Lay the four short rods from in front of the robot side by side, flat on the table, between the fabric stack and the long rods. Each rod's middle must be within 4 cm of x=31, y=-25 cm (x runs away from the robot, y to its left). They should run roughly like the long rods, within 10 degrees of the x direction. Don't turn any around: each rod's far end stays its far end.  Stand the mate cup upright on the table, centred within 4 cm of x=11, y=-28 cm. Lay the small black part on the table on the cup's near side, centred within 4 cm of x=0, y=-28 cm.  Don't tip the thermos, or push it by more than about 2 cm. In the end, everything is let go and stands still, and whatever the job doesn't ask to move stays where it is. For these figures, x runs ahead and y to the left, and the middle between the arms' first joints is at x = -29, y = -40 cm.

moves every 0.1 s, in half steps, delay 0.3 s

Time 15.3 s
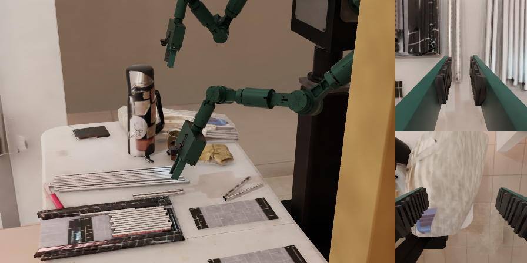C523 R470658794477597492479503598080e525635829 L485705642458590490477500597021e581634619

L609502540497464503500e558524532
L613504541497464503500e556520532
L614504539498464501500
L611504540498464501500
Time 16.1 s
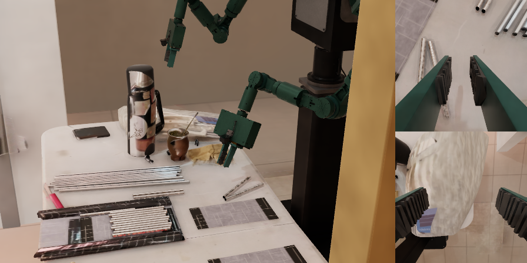C523 R470658794477597492479503598080e525635829 L527703655466588466431501572021e602642632

L540502513498488499500
L519500505498494499500
L505500503
hold
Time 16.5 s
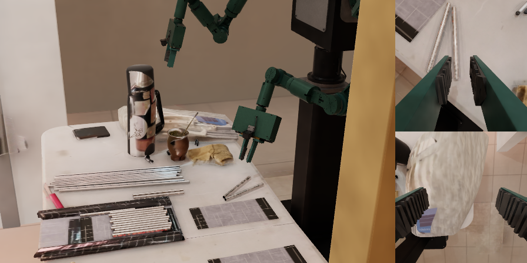C523 R470658794477597492479503598080e525635829 L544703661471587459418500558021e609642638

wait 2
L494522490
L489546480
L488550482
L490546485e477502477
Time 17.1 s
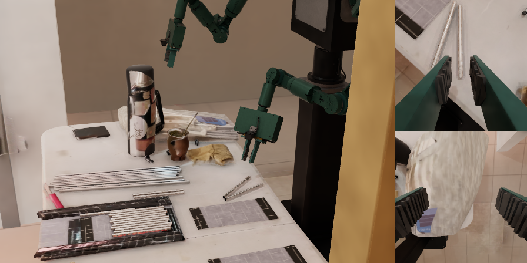C523 R470658794477597492479503598080e525635829 L545705661471587459418500557021e609642638

L492536490e475500479
L494526492
L498524499
L500524500
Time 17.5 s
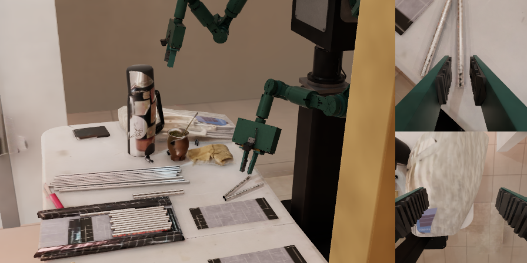C523 R470658794477597492479503598080e525635829 L544714658472587459418500557021e608643636

L500514500e488498493
Le488498493
hold
hold
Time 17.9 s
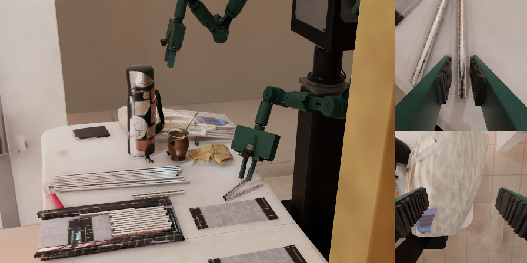C523 R470658794477597492479503598080e525635829 L544719658472587458418501557021e606643635

hold
L501500498500498500478
L501500498500498500478
L500500500500500500487
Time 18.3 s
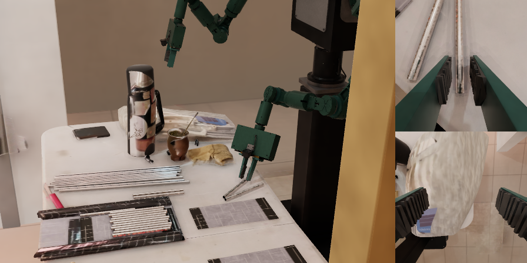C523 R470658794477597492479503598080e525635829 L543719658472587459418500557021e605642634

L500500500500500500490
L500500500500500500490
L500500500500500500491
L498470499
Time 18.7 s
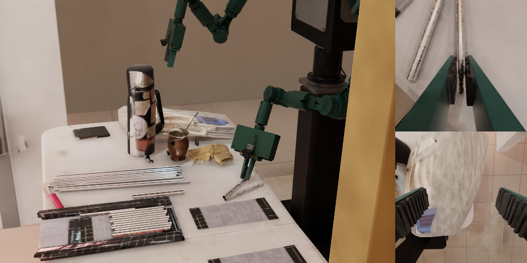C523 R470658794477597492479503598080e525635829 L543719658472587459418500557010e605642634

L496440499
L461438492502512499491
L428448483502524499491
L396472472502534499491e429486442
L378494469503542497491e422478436
L369500465501544498491
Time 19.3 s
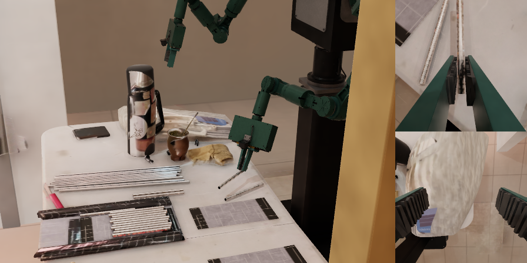C523 R470658794477597492479503598080e525635829 L538709657470587461421501562010e601642630

L368500469502542499491
L368500467503542497491
L368498467503542497491
L383502473503540497491
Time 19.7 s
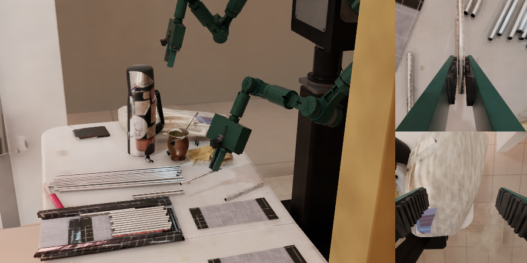C523 R470658794477597492479503598080e525635829 L509707651461589476448501585010e585637618

L397504476502538499491
L436522485502520501491
L471538492
L494540500
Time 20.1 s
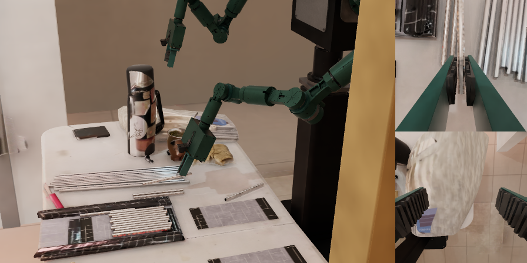C523 R470658794477597492479503598080e525635829 L487708646458590488474500596010e574630613

L497532503
L499518502
L501504502
hold
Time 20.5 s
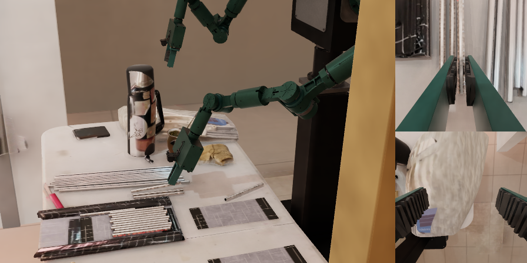C523 R470658794477597492479503598080e525635829 L481715643458590490478500597010e571627617

hold
L500500500500500500514
L500500500500500500512
L500500500500500500507
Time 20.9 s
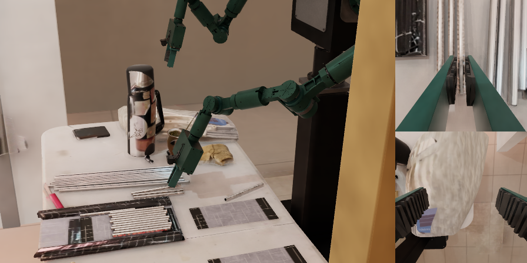C523 R470658794477597492479503598080e525635829 L481716643458590490478500597010e571627618

hold
hold
hold
L504474501
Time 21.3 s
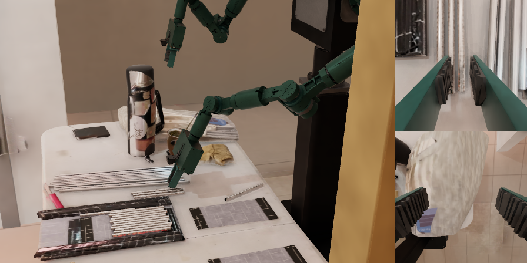C523 R470658794477597492479503598080e525635829 L481716643458590490478500597021e571627617

L508448502
L531442502500496500500
L549446501499492502500
L586472504497486503500
L614492508497480505500
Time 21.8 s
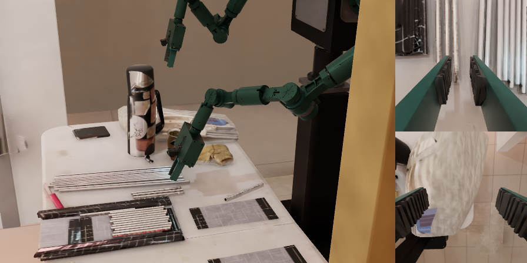C523 R470658794477597492479503598080e525635829 L482709645457590491478499598021e572628614

L626504509497478503500
L624504510497480503500
L625504511497480505500e592548519
L625504511497478505500e599544526
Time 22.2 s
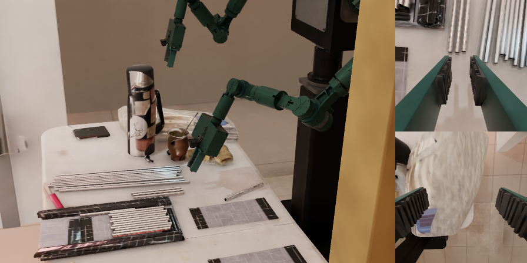C523 R470658794477597492479503598080e525635829 L501703646456589485466500594021e583636608

L628506516497478505500
L627504513497480505500
L617504513499482504500
L605504510499482504500
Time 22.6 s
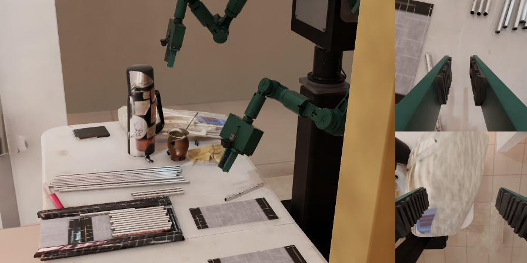C523 R470658794477597492479503598080e525635829 L527704647456586474451501587021e600645611

L575502508498486501500
L548502507498492501500
L522500504
L508500500
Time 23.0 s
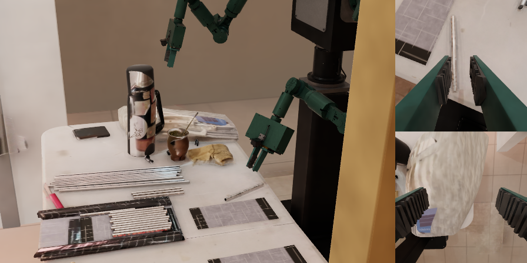C523 R470658794477597492479503598080e525635829 L550705650457584467440501580021e616649614

hold
hold
hold
L490520491
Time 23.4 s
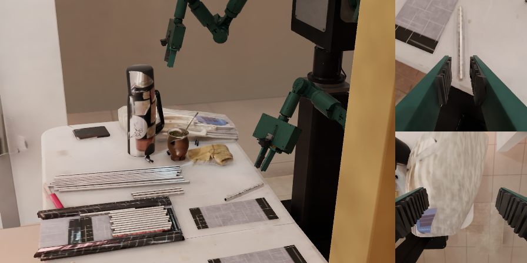C523 R470658794477597492479503598080e525635829 L555705650458584466438501578021e619649616

L479542484
L479544484
L483540487
L489532493
L495524497
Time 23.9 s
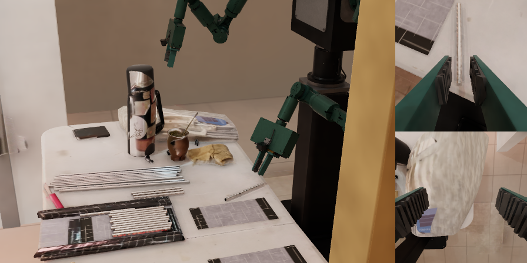C523 R470658794477597492479503598080e525635829 L552711649457584466438500578021e619649615

L498522499
L500522500
L500514500
hold
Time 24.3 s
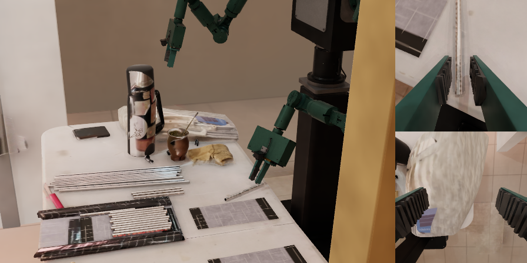C523 R470658794477597492479503598080e525635829 L550716648458584466438500578021e618649614

hold
hold
L500500500500500500478
L500500500500500500478
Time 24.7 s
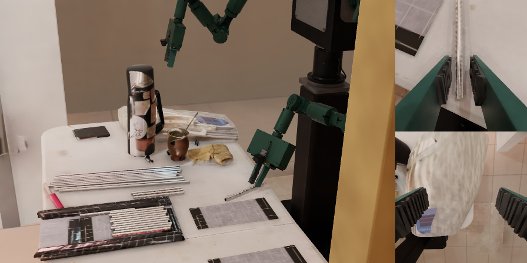C523 R470658794477597492479503598080e525635829 L550718647458584466438500578021e618649614

L502500501500500500487
L500500500500500500491
L500500500500500500491
L500500500500500500491
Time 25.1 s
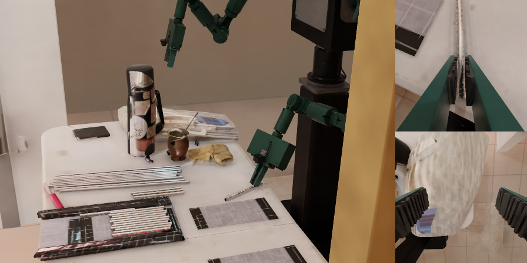C523 R470658794477597492479503598080e525635829 L550718647458584466438500578009e618649614

L500472500
L498444499
L467440499502506499491
L436444499502512499491
L401468498501516498491
L380492499501520498491
